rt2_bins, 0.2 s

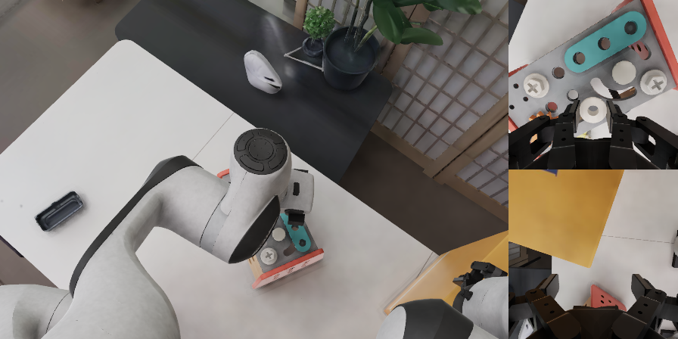R 329 -231 354, 8 0 -100, -100 -2 -8, 85. L 336 104 191, 0 0 -100, -90 -44 0, 30. Camera 160 0 1019, 28 18 -94, 54 -84 0

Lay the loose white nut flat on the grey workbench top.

0 128 128 128 128 128 128 0 129 128 123 128 128 128 255
